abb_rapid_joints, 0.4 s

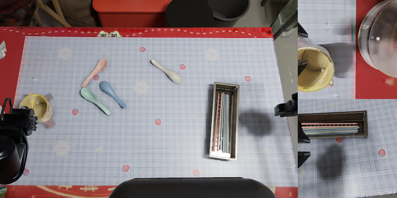R joints -14 -68 19 -88 -136 76 -52, 335 -381 189, 3 26 -97, -14 -96 -26, 15. L joints 10 78 -33 -124 149 -48 53, 316 440 117, 23 25 -94, 97 -6 22, 40. Camera 156 33 908, 29 0 -96, 1 -100 0
T_ROB_R: MoveAbsJ [-13.7,-67.7,18.6,-88.3,-135.9,75.8,-52.1], vmax, fine, tool0;
T_ROB_R: g_MoveTo 15.2;
T_ROB_L: MoveAbsJ [9.8,77.6,-33.4,-124.4,148.6,-48.1,52.6], vmax, fine, tool0;
T_ROB_L: g_MoveTo 39.7;

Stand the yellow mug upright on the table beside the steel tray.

T_ROB_R: g_MoveTo 16.1;
T_ROB_L: MoveAbsJ [7.3,72.7,-35.5,-118.0,145.3,-44.4,52.8], vmax, fine, tool0;
T_ROB_L: g_MoveTo 39.8;
